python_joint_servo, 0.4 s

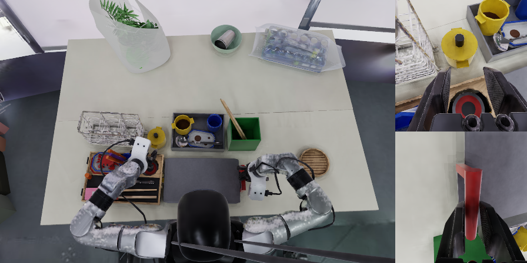R joints -50 -79 43 -10 -13 -57 61, 208 -147 76, 2 34 -94, 4 94 34, 15. L joints -25 82 -18 -26 -93 40 18, 313 172 97, 69 -27 -68, -36 -93 0, 38. Camera -26 20 1103, 37 -1 -93, -3 -100 0
right.servo_j([-0.877, -1.381, 0.742, -0.176, -0.228, -1.001, 1.068])
right.gripper.move(0.015)
left.servo_j([-0.441, 1.425, -0.312, -0.456, -1.615, 0.698, 0.323])
left.gripper.move(0.038)

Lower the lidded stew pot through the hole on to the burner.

right.gripper.move(0.000)
left.servo_j([-0.469, 1.407, -0.351, -0.446, -1.623, 0.750, 0.328])
